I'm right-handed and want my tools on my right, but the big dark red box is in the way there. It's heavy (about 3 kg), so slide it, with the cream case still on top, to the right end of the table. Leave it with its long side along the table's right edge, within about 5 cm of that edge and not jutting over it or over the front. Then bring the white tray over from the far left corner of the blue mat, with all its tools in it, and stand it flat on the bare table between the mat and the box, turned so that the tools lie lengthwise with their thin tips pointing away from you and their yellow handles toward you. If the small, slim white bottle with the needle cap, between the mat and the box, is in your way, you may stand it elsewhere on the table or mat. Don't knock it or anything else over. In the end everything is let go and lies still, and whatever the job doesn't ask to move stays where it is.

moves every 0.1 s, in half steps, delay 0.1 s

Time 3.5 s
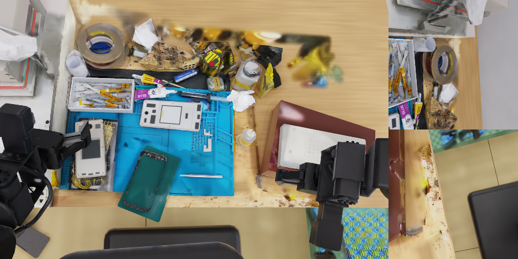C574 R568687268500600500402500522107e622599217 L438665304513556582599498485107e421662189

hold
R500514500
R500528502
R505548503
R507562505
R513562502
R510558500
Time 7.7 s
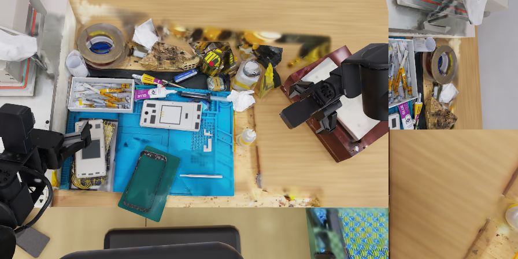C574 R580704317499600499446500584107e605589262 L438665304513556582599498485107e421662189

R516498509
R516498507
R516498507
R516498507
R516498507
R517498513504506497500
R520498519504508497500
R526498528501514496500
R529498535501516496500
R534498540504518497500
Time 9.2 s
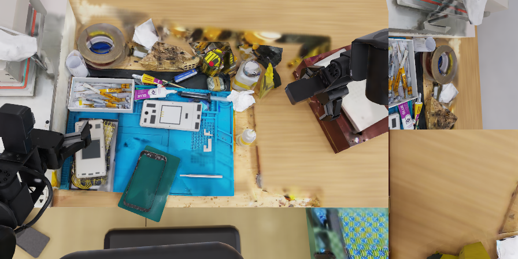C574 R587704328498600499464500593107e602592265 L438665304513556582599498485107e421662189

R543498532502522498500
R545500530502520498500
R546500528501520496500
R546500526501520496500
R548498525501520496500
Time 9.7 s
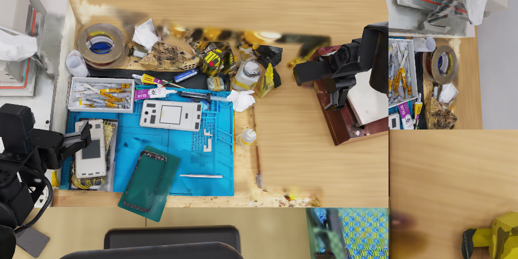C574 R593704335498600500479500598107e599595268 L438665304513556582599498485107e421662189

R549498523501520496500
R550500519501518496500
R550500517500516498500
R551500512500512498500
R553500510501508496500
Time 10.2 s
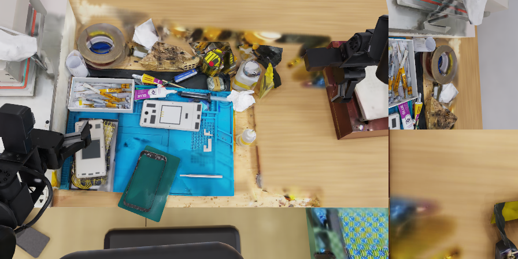C574 R601704340498600500492500600107e595600270 L438665304513556582599498485107e421662189

R550498505501506496500
R545498503499504496500
R539498503
R533498502501504496500
R526498499
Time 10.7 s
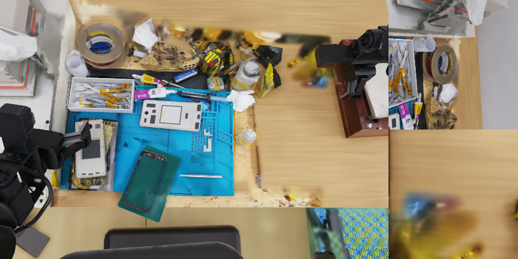C574 R607704342498600500493500600107e594604271 L438665304513556582599498485107e421662189

R522498498
R522498498
R520498498
R520498498
R520498498
R520498498
R520498498
R507490497
R495480497500502500500
R470452494500502508500
R445430490501502514500
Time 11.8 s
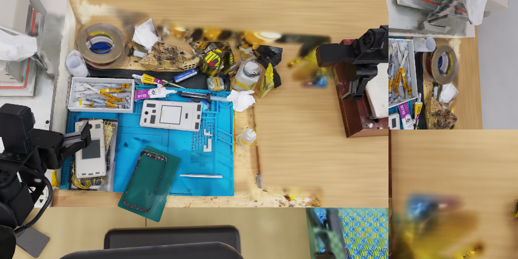C574 R606702341498600499495501600107e596601269 L438665304513556582599498485107e421662189

R428406485500502522500
R421392481501504526500
R409402483501506526500
R395418486501504528500
R380450489501502528500
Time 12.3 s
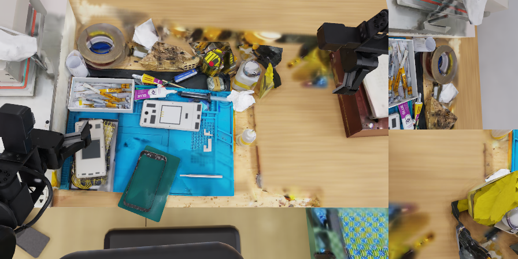C574 R586680336478598499499501600107e606587261 L438665304513556582599498485107e421662189

R372474490501502526500
R361488488501500526500
R357494489501500526500
R359498488499500525500
R359500487499500525500
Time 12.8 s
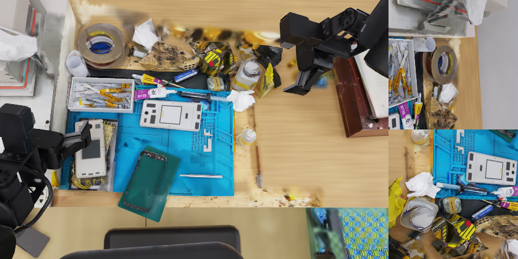C574 R552675334455590501501499600107e605586262 L438665304513556582599498485107e421662189

R361506488500500522500
R364514490500500520500
R366526491499500518500
R368536493499500516500
R371544494498500513500
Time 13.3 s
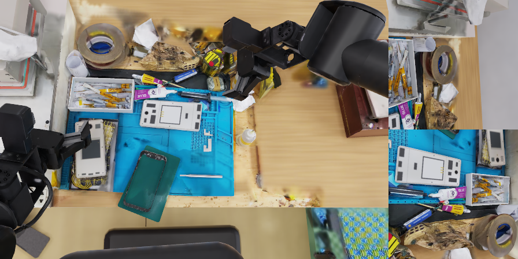C574 R517678332440580502503499600107e595592271 L438665304513556582599498485107e421662189

R371546496498500513500
R371546496498498513500
R373546498498500513500
R371546498498500513500
R373546496498500513500
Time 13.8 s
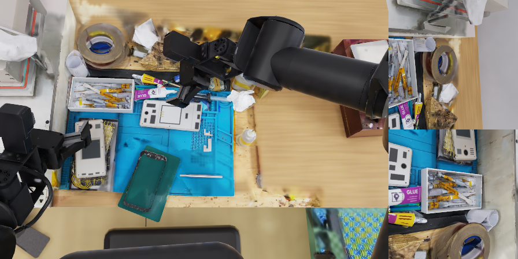C574 R484690332431573502503500600107e577604280 L438665304513556582599498485107e421662189

R384542498500502512500
R396538498500502510500
R427526500500500508500
R449516500
R478510504
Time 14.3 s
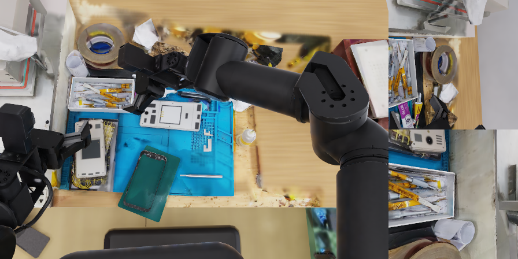C574 R458699331425566502503500600107e557617283 L438665304513556582599498485107e421662189

R492502502
hold
hold
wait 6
R494508501
R488518500
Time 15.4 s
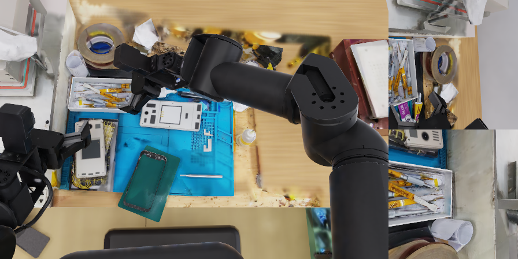C574 R457700332425566502503500600107e554618282 L438665304513556582599498485107e421662189

R477534496
R471544497
R477544496
R483540497498498500500
R489530498
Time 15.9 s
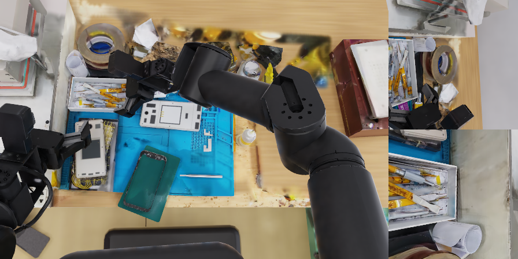C574 R452708332425566502502500600107e546624280 L438665304513556582599498485107e421662189

R494520499
R496508499500500500460
R498504498500500500460e503510493
R495500497500500502460e503508495
R497500496498502502460
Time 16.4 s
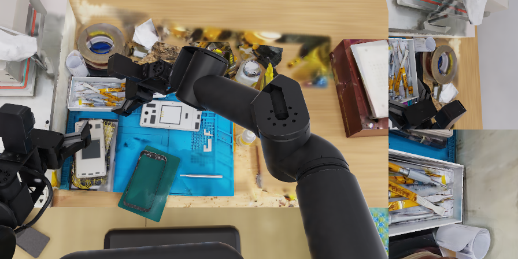C574 R451711332425566501501499600090e541628278 L438665304513556582599498485107e421662189

R497502496500500500460
R497502496500500500460
R497502496
hold
hold
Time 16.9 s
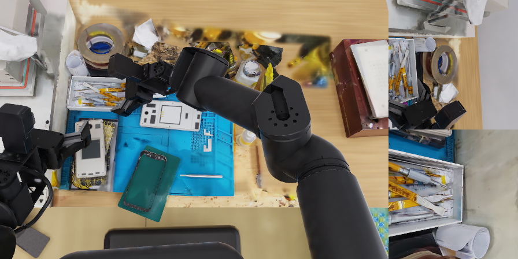C574 R451711332425566502502500600090e542628278 L438665304513556582599498485107e421662189

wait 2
R502494498
R502488498
R508470500
R515450505
R527432505
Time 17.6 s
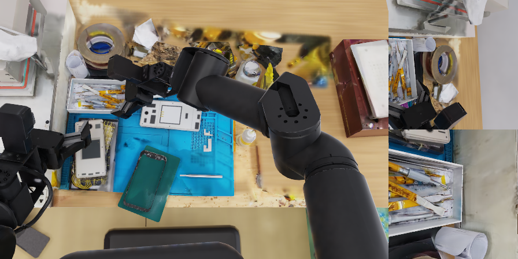C574 R453708330425566501502501600090e549624279 L438665304513556582599498485107e421662189

R535420501500502502490
R549414503502508502490
R561410500502512502490e604452498
R564420496502516502490e599460487
R560426496503518504490
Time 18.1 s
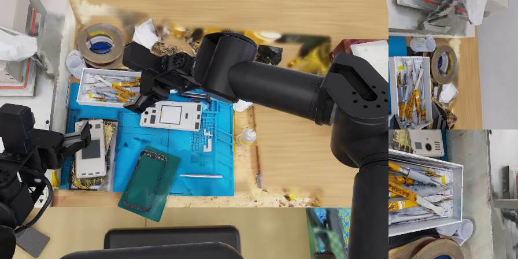C574 R467690329426567508511500599090e568614281 L438665304513556582599498485107e421662189

R546446493500512502490
R533460502502508502490
R513476504
R503486506
R499490506
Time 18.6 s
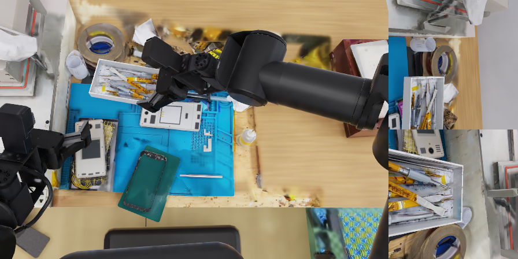C574 R474683327426566512517500599090e580609278 L438665304513556582599498485107e421662189

R499492506
R500492508
R500492508
R499492506
R499496504
hold
